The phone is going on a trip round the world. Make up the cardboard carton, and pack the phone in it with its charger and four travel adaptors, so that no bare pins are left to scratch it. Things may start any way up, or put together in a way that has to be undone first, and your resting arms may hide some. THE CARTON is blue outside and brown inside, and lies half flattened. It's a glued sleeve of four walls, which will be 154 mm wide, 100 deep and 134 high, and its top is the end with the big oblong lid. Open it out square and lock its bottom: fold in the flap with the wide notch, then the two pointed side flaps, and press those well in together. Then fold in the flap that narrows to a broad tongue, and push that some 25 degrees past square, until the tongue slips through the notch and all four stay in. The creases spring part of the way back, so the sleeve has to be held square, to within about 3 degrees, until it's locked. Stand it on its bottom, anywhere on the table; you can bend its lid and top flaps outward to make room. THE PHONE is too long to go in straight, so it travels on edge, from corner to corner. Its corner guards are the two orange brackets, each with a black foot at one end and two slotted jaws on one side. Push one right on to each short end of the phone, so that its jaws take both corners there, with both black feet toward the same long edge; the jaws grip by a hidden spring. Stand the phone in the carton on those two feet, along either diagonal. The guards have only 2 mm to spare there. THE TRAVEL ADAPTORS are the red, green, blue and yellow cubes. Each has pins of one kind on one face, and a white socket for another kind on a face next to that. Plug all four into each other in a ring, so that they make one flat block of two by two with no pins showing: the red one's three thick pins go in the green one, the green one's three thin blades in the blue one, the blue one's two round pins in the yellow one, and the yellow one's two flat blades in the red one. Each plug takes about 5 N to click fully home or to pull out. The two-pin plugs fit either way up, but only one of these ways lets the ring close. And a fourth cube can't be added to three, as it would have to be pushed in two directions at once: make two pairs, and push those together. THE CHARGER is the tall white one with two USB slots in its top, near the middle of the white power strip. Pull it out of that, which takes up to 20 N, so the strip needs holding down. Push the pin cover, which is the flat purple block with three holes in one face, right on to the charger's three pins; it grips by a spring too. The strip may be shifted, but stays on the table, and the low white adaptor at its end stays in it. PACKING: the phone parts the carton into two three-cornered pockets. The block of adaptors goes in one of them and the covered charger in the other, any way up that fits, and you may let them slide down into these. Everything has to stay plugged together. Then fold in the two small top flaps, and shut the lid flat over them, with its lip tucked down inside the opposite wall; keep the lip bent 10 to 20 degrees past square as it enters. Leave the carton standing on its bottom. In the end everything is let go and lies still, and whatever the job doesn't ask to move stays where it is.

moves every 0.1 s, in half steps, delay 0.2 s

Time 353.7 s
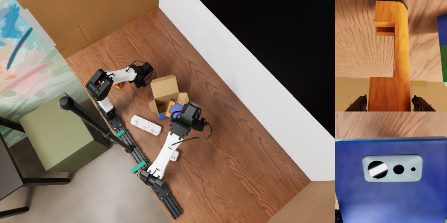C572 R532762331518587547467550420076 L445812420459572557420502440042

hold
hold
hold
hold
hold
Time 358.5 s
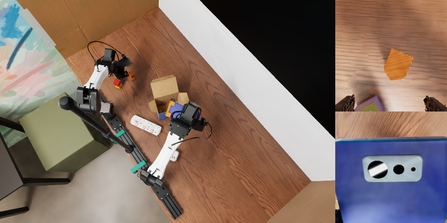C572 R532762331518587547467550420076 L440805416539587530560501420049

hold
hold
hold
R493500503497486493490 L515518506
R488500506496470485490 L531540512
R484500508495458479490 L533556509
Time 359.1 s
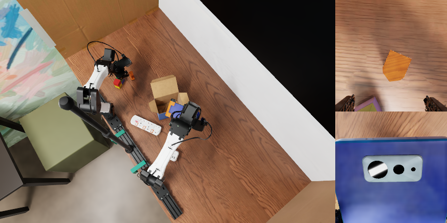C572 R532762331518587547467550420076 L441804417540586531560500420049

R483500507495450476490 L526568499489498505500
R479498509494446474490 L516560499491498506500
R475494511496444472490 L510550500491498506500
R473492510498442472490 L505536496491498506500
R474492508498442472490 L502528494493500507500
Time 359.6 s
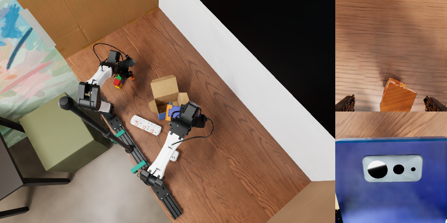C572 R531763332517587547491549413076 L446811420542584533560502420049

R474490506500442470490 L500522493495500506500
R471486506501442468490 L500520493495500506500
R469482505502442470490 L500520493494500505500
R469478502502442470490 L500518493495500504500
R469478502503442468490 L499516494
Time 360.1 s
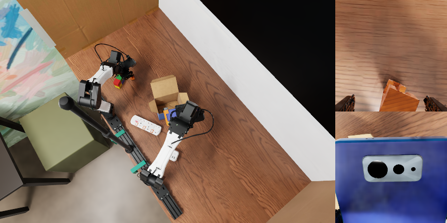C572 R528764334514586549526544414076 L447813421541585532561501421049

R468480504503442468490 L500510497
R469480502503442468490 L500504500
R469480502503444468490
R469480502505444466490 L500500500500500500460
R469480502505444466490 L500500500500500500460
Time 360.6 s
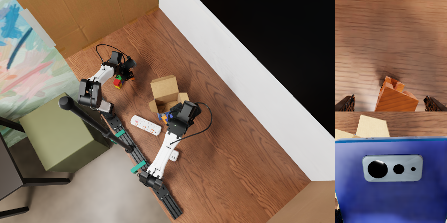C572 R526764335512585551555537425076 L447815420540587531561500421049

R469480502505442466490 L500500500500500500473
R470480500503444468490 L500500500500500500475
R469480502505444466490 L500500500500500500475
R469480502506444467490 L500500500500500500475
R467480501506444467490 L500472500
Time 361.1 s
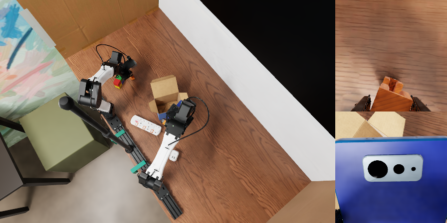C572 R522764336510584554583523449076 L446815420540587531561500421026

R468480499506444467490 L497444500
R467480501506444467490 L507420487498504499490
R469480502506446467490 L519400484502508494490
R473482500507456473490 L520412492509508491490
R474482498508462476490 L526422477505510489490
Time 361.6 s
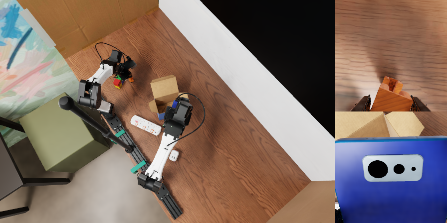C572 R520764337508582556596509474076 L446813416538589524561495421026

R475480497506464477490 L530430455497512488490
R474480498506462477490 L537424443492514484490
R477480498507470483490 L531434471499510484490
R476480500509470481490 L532434469499510484490
R474480498509468481490 L533434455493510485490
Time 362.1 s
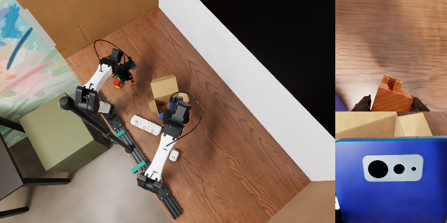C572 R518764338506581558600496496076 L449802406540590514556488418025

R472480497508464479490 L536426440490514483490
R477480498507472483490 L530434465500508483490
R477480498509470481490 L531436463499508482490
R476480500509468481490 L532434449492510484490
R474482498508464479490 L537426435489512482490
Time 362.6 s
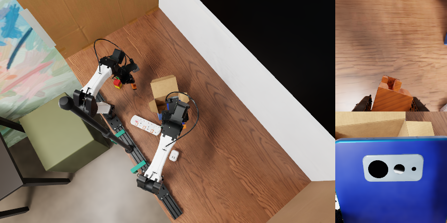C572 R516764338505580559598485512076 L453794396545589503549478416024

R474482498507472483490 L531438458496508482490
R475482497509470481490 L529438457496508482490
R475480497509468481490 L530436445489510485490
R474480498508464479490 L535428431486512482490
R477480498507472483490 L528438454493508483490
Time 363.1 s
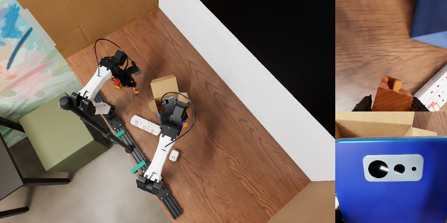C572 R514764339503580560594477525076 L457788386549587493543469415024

R476480500509470481490 L528438451493506483490
R475480497510470480490 L528436441487508483490
R472482497511466478490 L533428427484510481490
R476482495509472484490 L526440450490506483490
R477482498507470483490 L524440446487506483490
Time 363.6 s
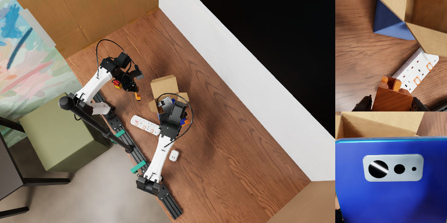C572 R513764339502579562585466540076 L463780373551583479534458416024

R477482498509468481490 L526438437485508484490
R474482498509466477490 L530428425481510481490
R475482497509472481490 L520440445486506485490
R475480497509472481490 L518438444483504485490
R477480498510470480490 L520436435482508484490
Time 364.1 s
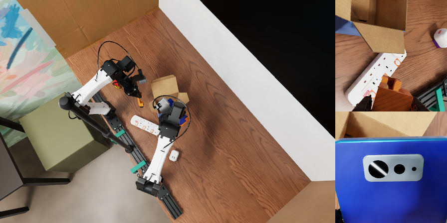C572 R511764339500578563574458552076 L468772362553578467525449418024

R475482497509466477490 L525428422479510482490
R476482495509472481490 L517440443483506485490
R476482495509470481490 L518438444483504485490
R475480497511470481490 L520436438481506486490
R475482497510468480490 L519432432479508485490
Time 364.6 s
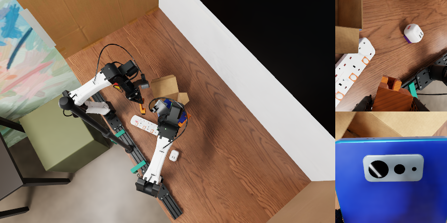C572 R510764339499577563562451561076 L472765350553572456518440422024

R475482497510472483490 L514436443481506486490
R475482497511466478490 L506450465487502488490
R471482496510460473490 L500460480491500491490
R468480497512452467490 L497466488494500491490
R467480498513450465490 L497466490498500489490
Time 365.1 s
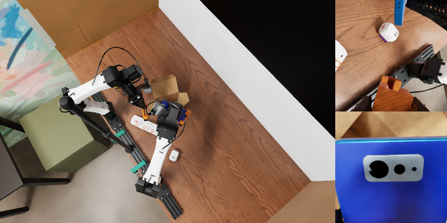C572 R508764340498576565549444567076 L476760342554566448513433427024

R468482497514448463490 L499468492498502489490
R468482497514448463490 L501468491499502487490
R471482496512456469490 L510474493500502490490
R474482496510464475490 L515484496499502494490
R476482495510472480490 L520490500
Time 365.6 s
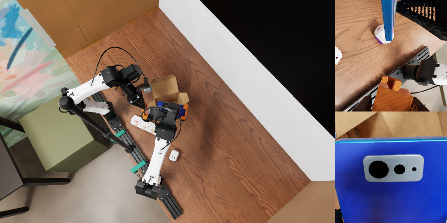C572 R505764340495575566515435574076 L476757341556564447512431429024

R479482495510476483490 L522496504
R481480496511478485490 L522498504
R482480494509480487490 L520496502
R482482494509484491490 L516496502
R482482494509488494490 L513496502
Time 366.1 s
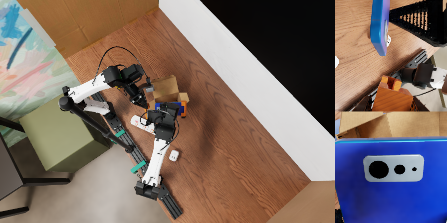C572 R504764340493574567499433574076 L479756341556563447510431429024

R484482495508490496490 L510496503
R484482495507492497490 L508496503
R484482495507492497490 L505498504
R485484497507494497490 L505498504
R491488499506496499490 L505498504
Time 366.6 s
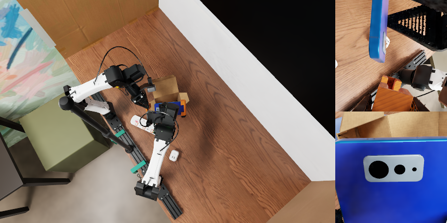C572 R503763340493573567494432573076 L481756340556563446510430429024

R497498500 L505498504
L505498504
R502504501
hold
hold
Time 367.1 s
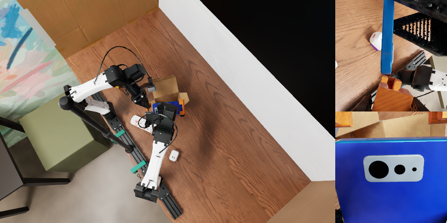C572 R501761339491571570492430571076 L481756341556563446510430429024

hold
L505502504
L509506509499502502490
L509506509
L506506505
L499500502
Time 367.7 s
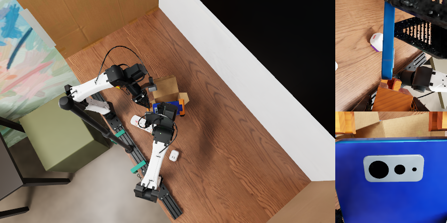C572 R501761339491571570492430571076 L483756341556563446510430429024

hold
hold
hold
hold
hold
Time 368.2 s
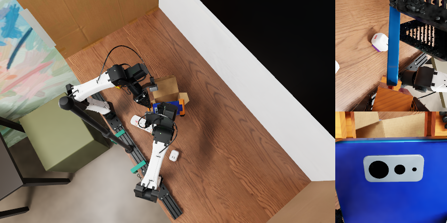C572 R501761339491571570492430571076 L483757342555563446510431429024

hold
hold
hold
hold
L502500501
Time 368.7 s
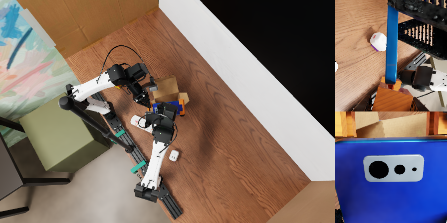C572 R501761339491571570492430571076 L483756342555563445509430429024

L500500503498502499490
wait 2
L504500498
L507500497
L511500498
L513500499
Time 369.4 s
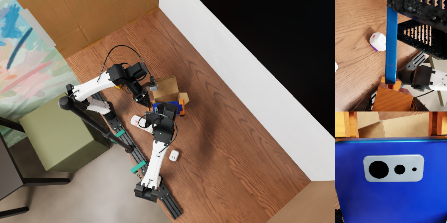C572 R501761339491571569492430571076 L483756342555562444509429430024

L514498501
L517496500
L514496501
R496498499 L513496499
R493498500 L510496500
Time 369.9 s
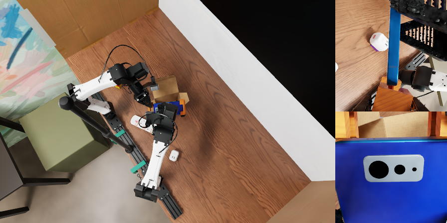C572 R502761339493572569492430571076 L484757342554563444510429430024

R493498500 L510496500
R493498500 L510496500
R493498500 L510496500
R493498500 L508496499
R493498500 L506496499
R490498500 L506496499
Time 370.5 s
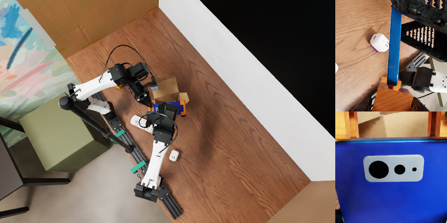C572 R503762339494572569492430571076 L485757342555563444510429430024

R490498500 L503496500
R490498500 L503496500
R490498500 L503496500
R490498500 L503496500
R490498500 L501496498
R490498500 L501496498
R488498499 L501496498
R490498500 L501496498
R490498500 L501496498
R490498500
R490498500 L490496500
R490498500 L481498499
R490498500 L478498499
R490498500 L474498496
R493500500 L471498496
R508502499 L465500494
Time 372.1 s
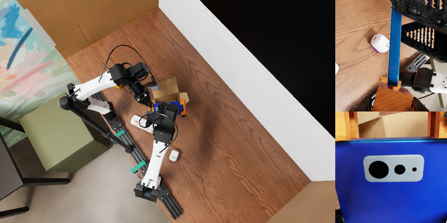C572 R502761339493572569493430571076 L485757342555563445510430430024

R514502498499506494490 L469502495
R517502497497508493490 L474502496
R520504497497508493490 L476504495
R520504497497508493490 L482504494
R520504497497508493490 L487504493
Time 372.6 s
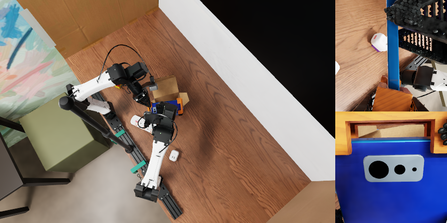C572 R499761340487570570492429570076 L483756342555563445509430429023

R520502497497508493490 L487504493
R517504497497506493490 L489504495
R514504498498506496490 L487506493
R511506498 L486506492
R508506499 L483508493496500505490
R504506498 L483508493496500505490
R503506500 L483508493496500505490
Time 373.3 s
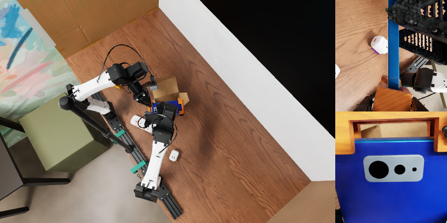C572 R500760340490570570491429570076 L484756343556562446508431428023

R503506500 L483508493496500505490
R503504500 L483506493496500505490
L487506493
R496502502 L494504498
R493502503 L499512502
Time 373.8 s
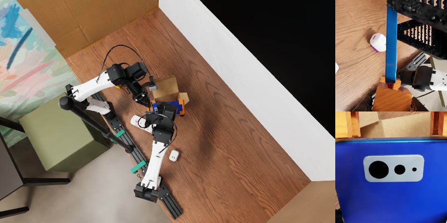C572 R501761339493571570491430571076 L482755342556562445507430429023

R493502503499496504490 L501512506
R493502503 L503510507
R493500503 L504508505
R494498501 L504506505
R496496499 L504506505
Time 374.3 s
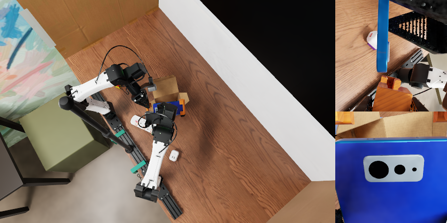C572 R501761339493572569492430571076 L481755341555561444507429430023

R497496500 L504506505
L502502504
R502496501 L500500500
hold
R502496501
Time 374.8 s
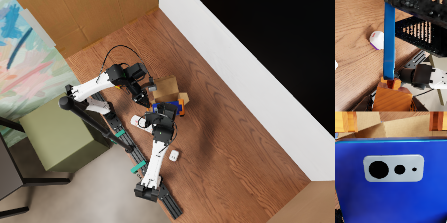C572 R501762339491572569492431571076 L482756342555562444509430430023

R502496501
R500496500
R500496500
R500496500 L501504496498500499490
R500496500 L502508494497498498490
R500496500 L502508494
R502496501 L497500493
R500496500 L496494495
R499496502 L496494495
R500496500 L498494496
